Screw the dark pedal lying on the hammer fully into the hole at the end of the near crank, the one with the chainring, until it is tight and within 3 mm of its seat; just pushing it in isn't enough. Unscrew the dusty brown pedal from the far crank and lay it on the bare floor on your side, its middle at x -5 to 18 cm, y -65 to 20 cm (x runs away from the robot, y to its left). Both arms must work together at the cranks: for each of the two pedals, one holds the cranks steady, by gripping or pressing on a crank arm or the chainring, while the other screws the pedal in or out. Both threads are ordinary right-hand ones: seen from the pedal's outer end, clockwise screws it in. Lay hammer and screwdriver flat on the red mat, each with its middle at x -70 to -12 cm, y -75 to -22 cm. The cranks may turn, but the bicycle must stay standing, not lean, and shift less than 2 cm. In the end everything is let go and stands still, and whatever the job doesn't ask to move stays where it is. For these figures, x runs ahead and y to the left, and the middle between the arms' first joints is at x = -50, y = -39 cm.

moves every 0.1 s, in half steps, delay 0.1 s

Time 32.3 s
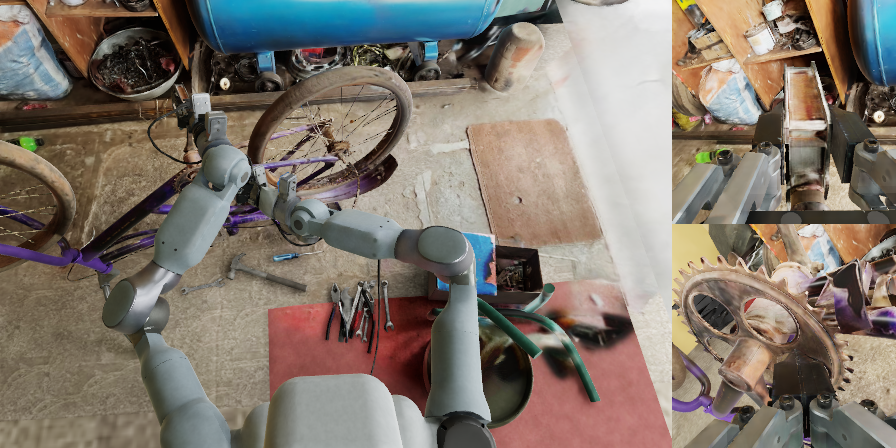C566 R417757395413518546548557567000e559712323 L400721436447523582581541541024e395728298

R500498502 L494494504497498508490
R500498502 L492494505
R500498502 L489494509e492462503
R500498502 L489494511e492454503
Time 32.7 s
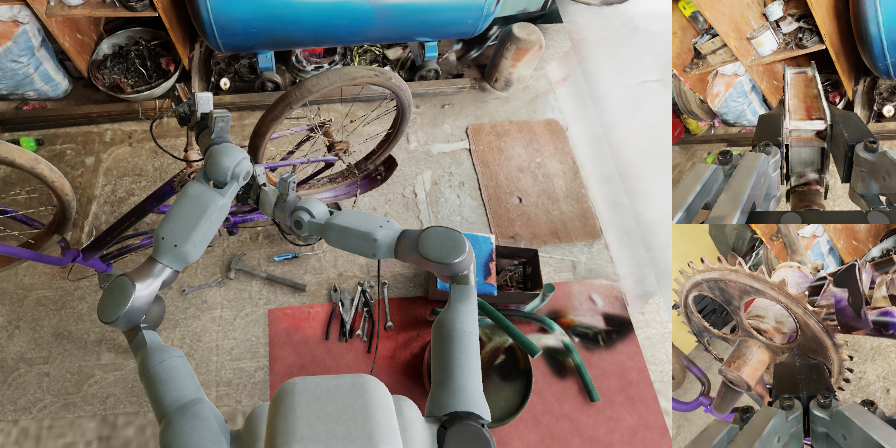C566 R417757395413518546548557567000e559712323 L400722437447522582580544540024e395723299

R500498502 L487492511
R500498502 L489498509
R500498502 L492498505
R500498502 L496496502e498482500
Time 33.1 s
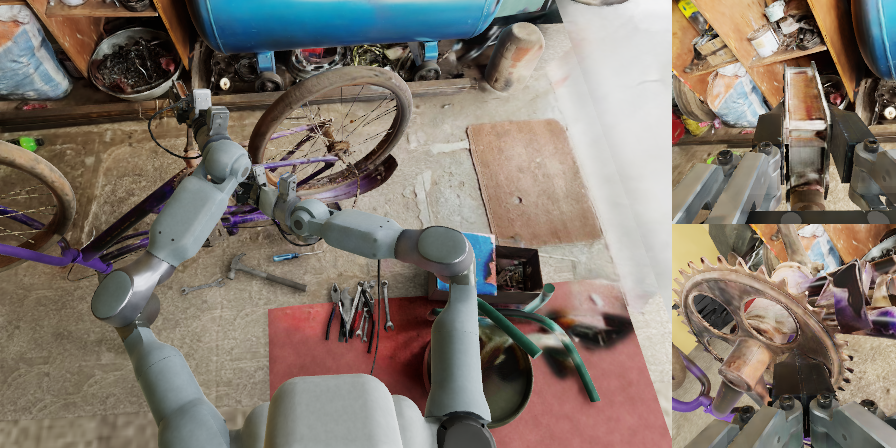C566 R417757395413518546548557567000e559712323 L398722439446522582580544540024e394718299

R500498502 L498494500e496482500
R500498502 L494492498
R500498502 L494494498
R500498502 L496496500
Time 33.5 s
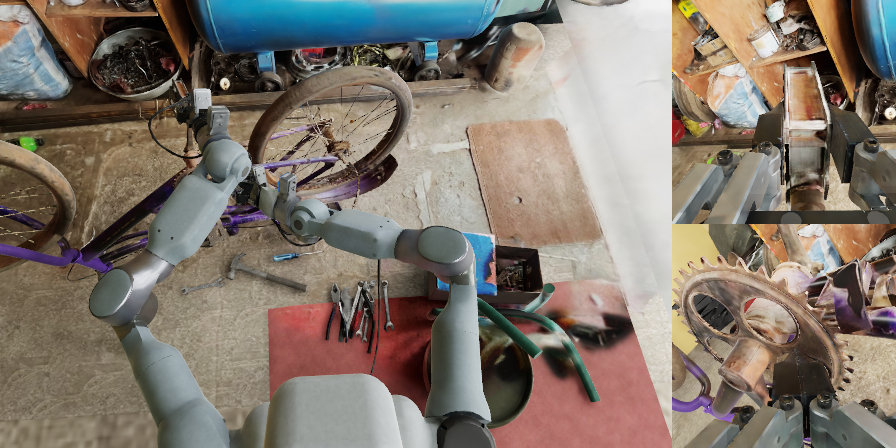C566 R417757395413518546548557567000e559712323 L398721439446522582580544541024e394716300

R500498502 L496496500
R500498502
R500498502
R500498502
R500498502
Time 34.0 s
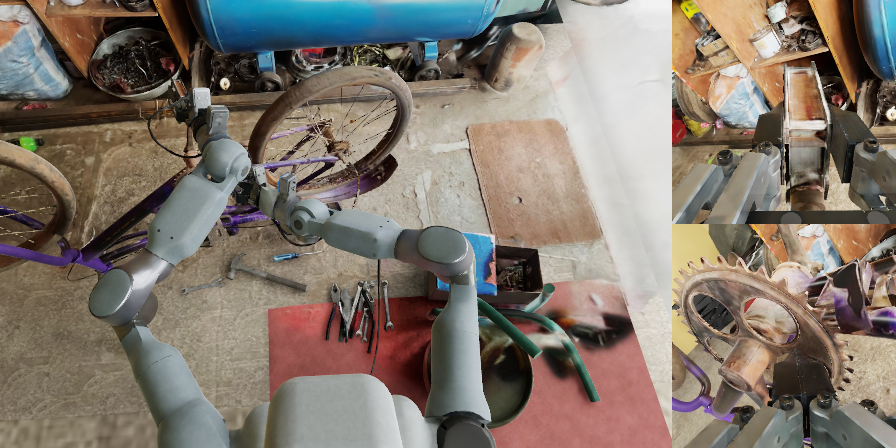C566 R417757395413518546548557567000e561711323 L398721439446522581580545541024e393716299

R510496497 L488490495
R523494490 L477478492
R554492472 L461458483
R572492449 L456444475502502496490e456452467
R597496443498496498540 L480454444505506484490e438460447
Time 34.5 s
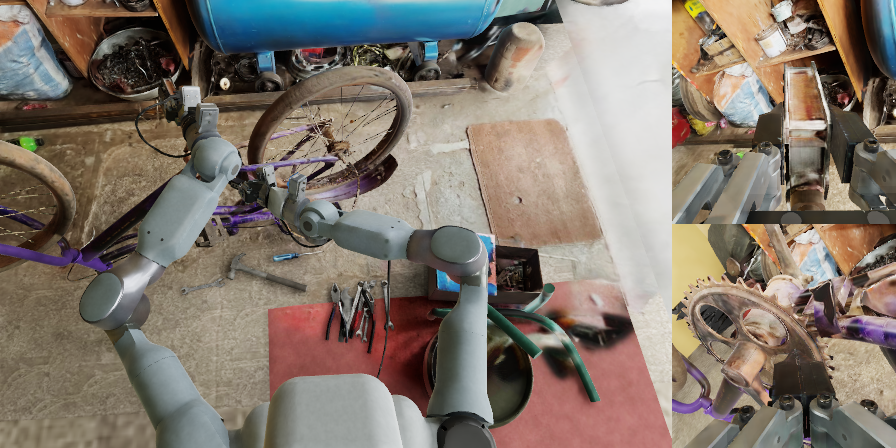C566 R426754394414517548549557566000e568710321 L392716436446523581580544541024e389714296

R605496438498494500540 L512468419506510476490
R611498438498494500540 L548486393507516466490
R609500438498496500540 L560488376509518459490
R609498440500496498540 L560488370511520457490
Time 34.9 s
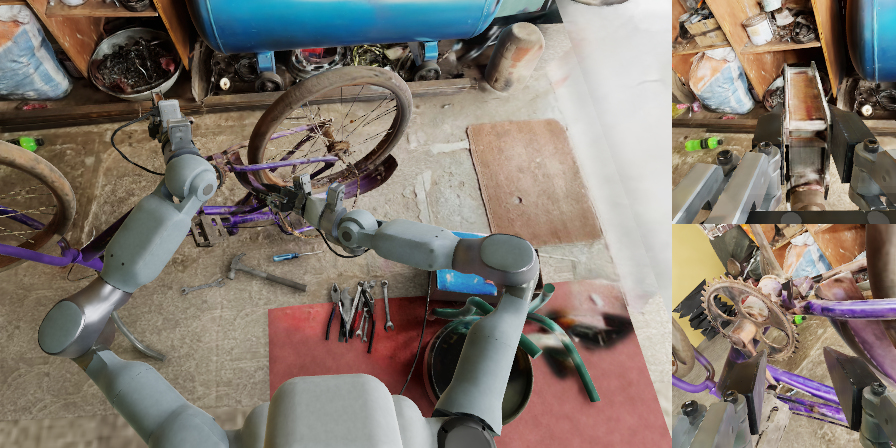C566 R450752386414518548548557566045e590705314 L393712418456530585589525537024e376710282

R609498440500496498528 L560488370511520457490
R611496442498496500513 L562502370507518458490
R609498440 L566512371505518458490
R611498444 L571536381501518460490
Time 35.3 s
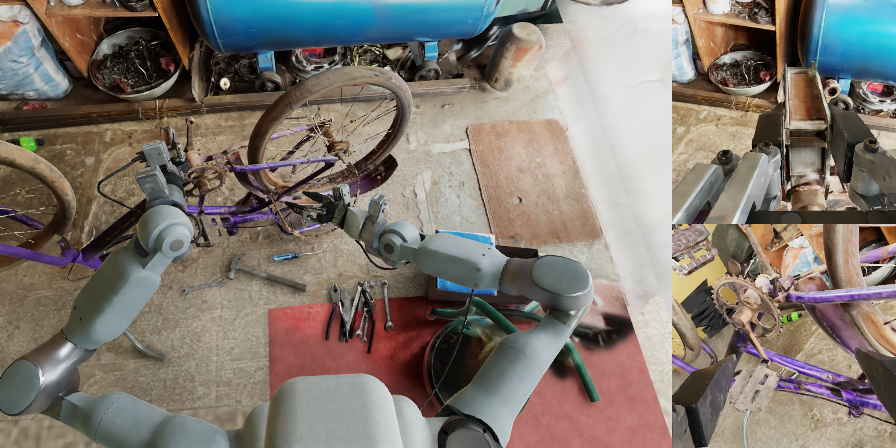C566 R474750378414517548548557567079e610702300 L403712392478536590596492527024e364712258

R611498444 L569554389499516462490
R602498450 L571582407493514463490
R590498453 L570598423489512467490
R559500462 L568618445484512475490
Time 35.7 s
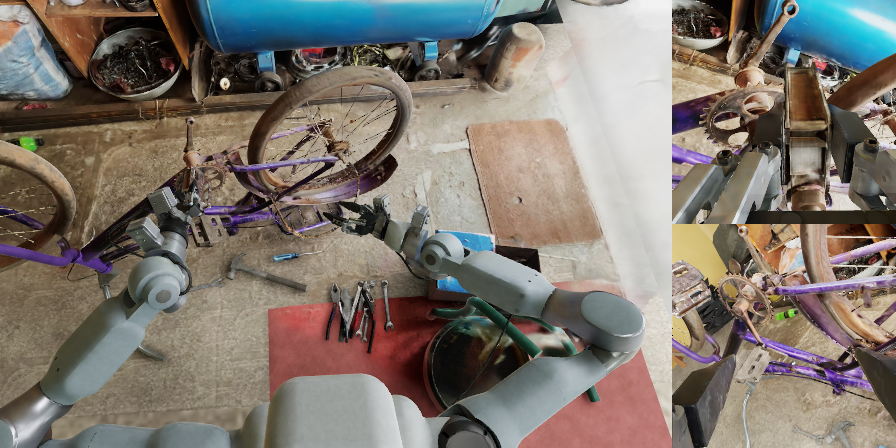C566 R497749370414518547548557567079e626700282 L416725372498542591592465519024e359709237

R534502473 L564628457482510479490
R510502481 L563632467481510481490
R499504486 L560634471481508481490
R493504487 L560634475481508481490
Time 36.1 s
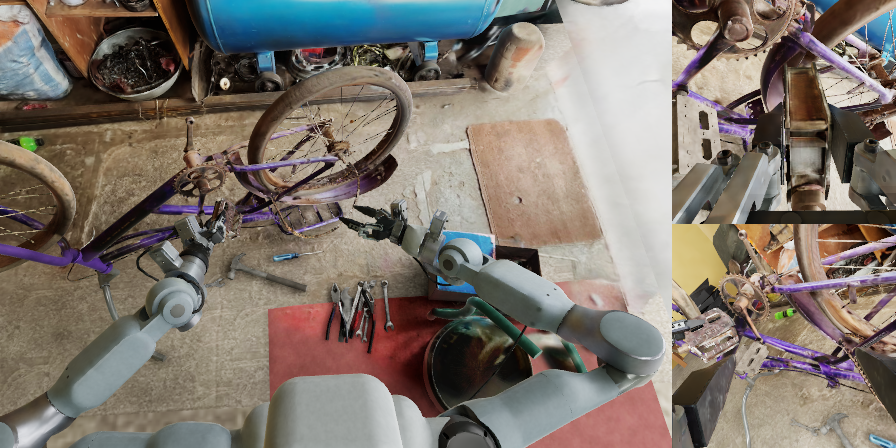C566 R505748367414517548548557567079e630700273 L428749364511551585586452517024e359709233

R493506487 L558634474479508482490
R493506487 L554634476479508482490e506546525
R493506487 L554632476481508481490e508556523
R495504492 L552632478481506481490
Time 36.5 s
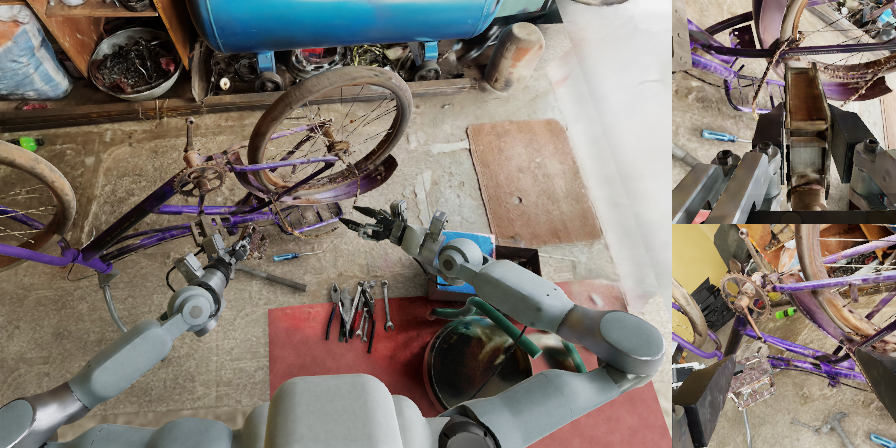C566 R505749367413518547548557567079e630700273 L441775359524560577580444519024e360716238

R496502494 L554632482483504481490
R498502496 L557632488483502481490
L557634488483500481490
L558630498488498479490
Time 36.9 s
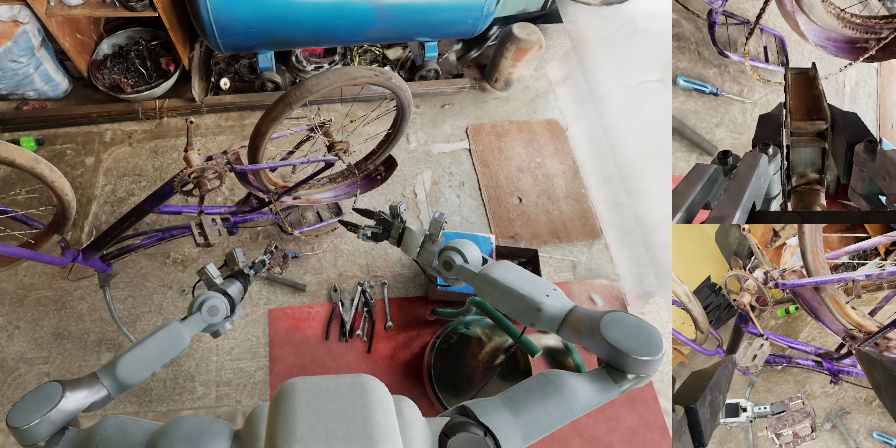C566 R504749366413518546547557567079e630700273 L453801357535564569572435524024e363728245

L558632502488496479490e542598523
L559630511490490479490e553608518
L561626519492486477490
L562622529494484477490
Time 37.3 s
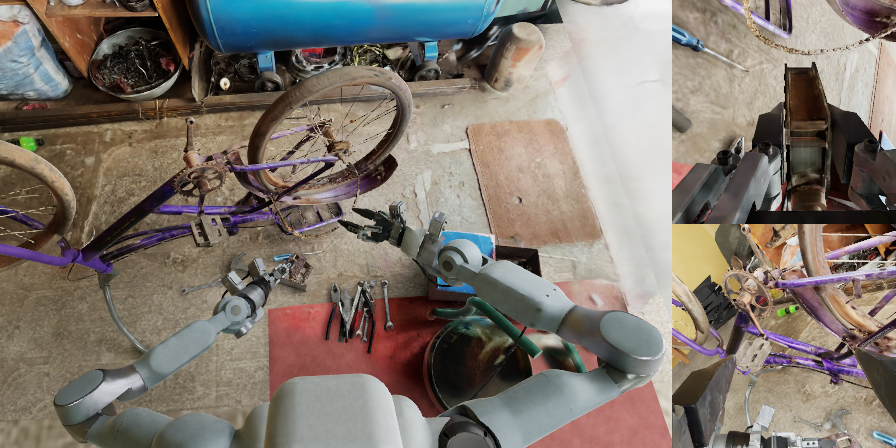C566 R504749366413518546547557567079e630700273 L466826358542562566560426531024e373747251

L559622537496480478490
L563618543498476478490e602610508
L565618547498474478490e618610501
L560614553500472478490
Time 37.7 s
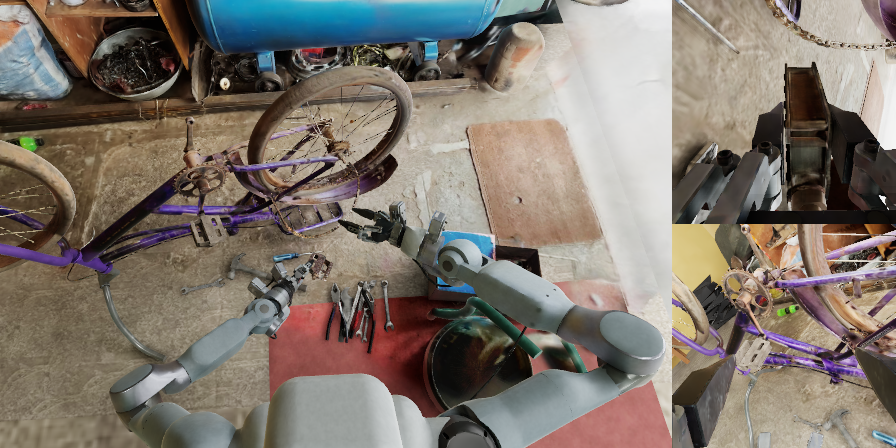C566 R504749366413518546547557567079e630700273 L481848367543556571542418539024e391768255

L554614554500472480490
L542604551497478486490
L532592551497484492490
L514570549500492498490
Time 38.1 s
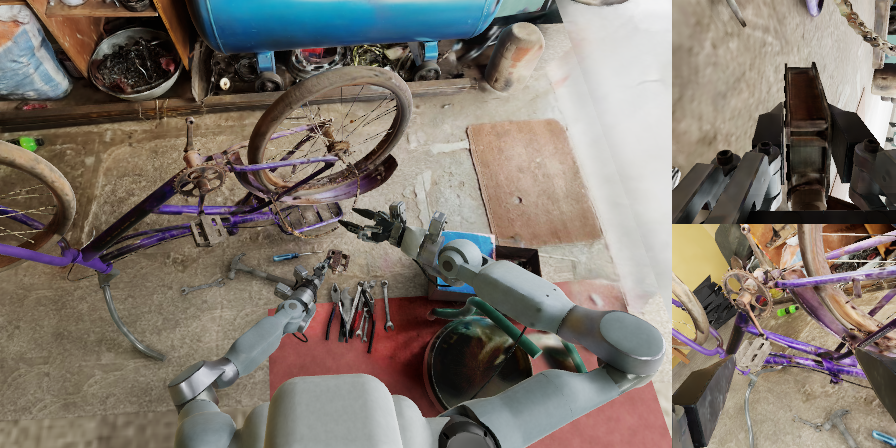C566 R504749366413518546547557567079e630700273 L495868377539550577523414545024e416782259

L507554543
L496542528
L497530514
L498516504
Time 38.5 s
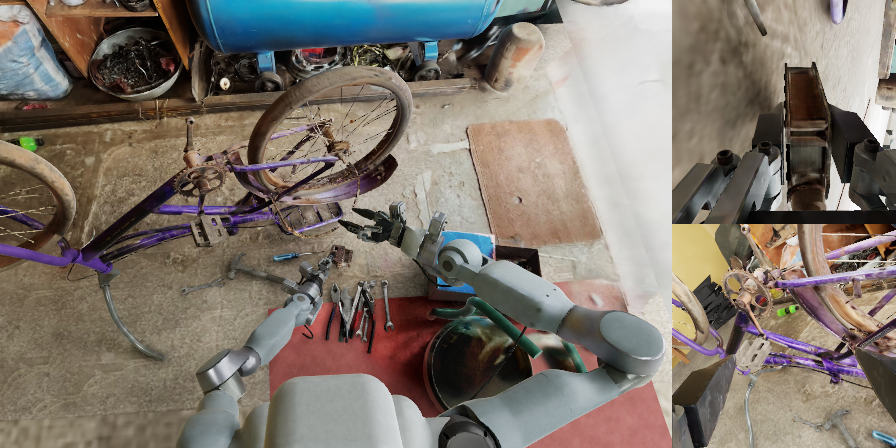C566 R504749366413518546547557567079e630700273 L497878384537550578522413545024e430784266

L498504500
L500502498500500500517
L500502498500500500517
L500502498500500500515
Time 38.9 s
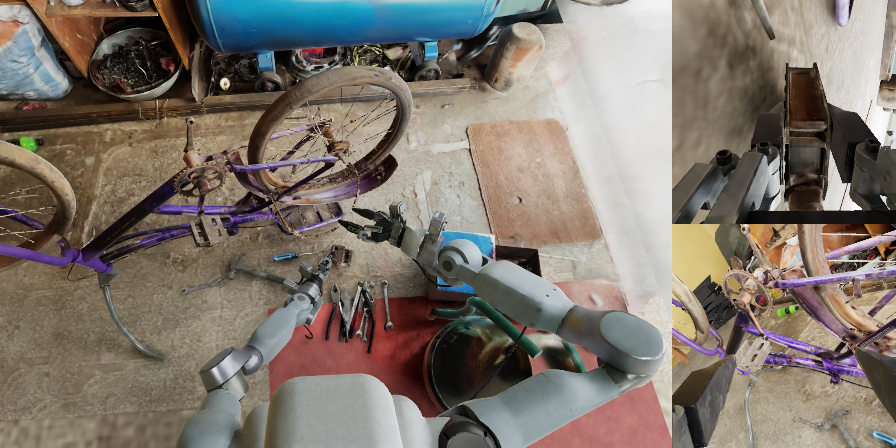C566 R504749366413518546547557567079e630700273 L497879385537550578522413545030e431784267

L502500498500500500505
hold
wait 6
L493502487
L488502475
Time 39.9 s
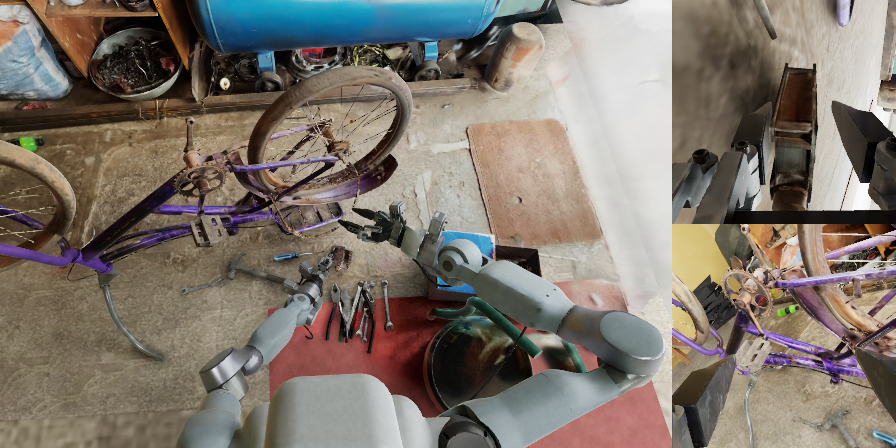C566 R504749366413518546547557567079e630700273 L497879384537550578522413545040e429784265

L479500458
L478492450
L481456454
L487424463498500498500
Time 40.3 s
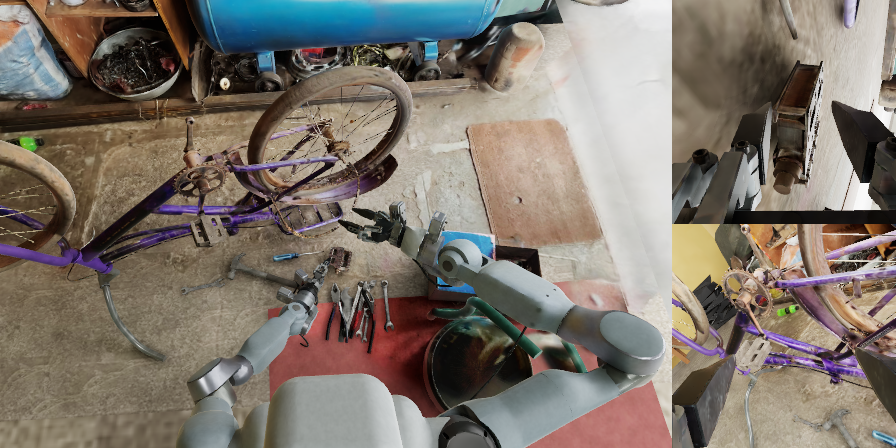C566 R504749366413518546547557567079e630700273 L492878376536551578522414546040e422784260

L475418482488492495500
L461434491474486496500
L429460511458476497517
L410478527446468496517e484482525
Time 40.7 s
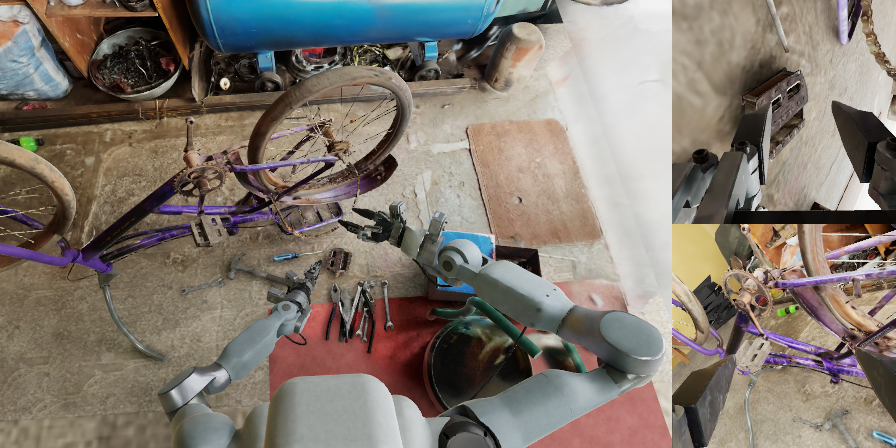C566 R504749366413518546547557567079e630700273 L483868371530563571518423561042e409781255

L397482540444464496512e502484546
L390486542442462496500
L395492540444466498500
L399494540450468498500
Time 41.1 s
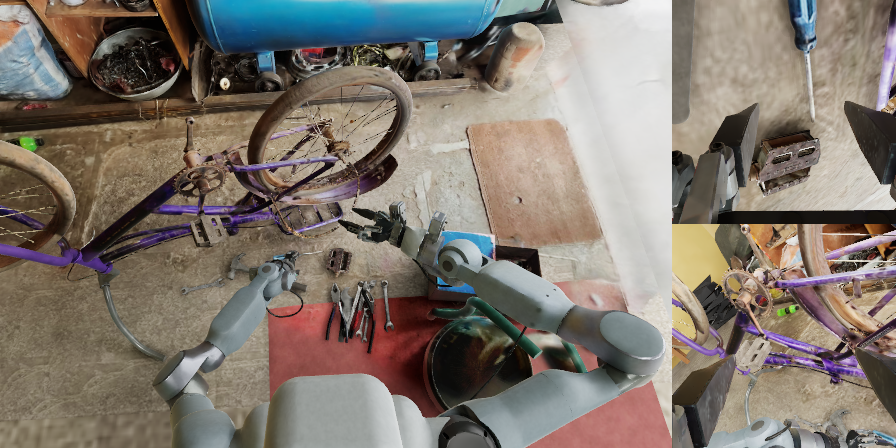C566 R504749366413518546547557567079e630700273 L461867375517591539495462592056e409776267

L426498528464476499500e533476567
L446500520478484500500e531486543
L477502506490492499500
L486500505
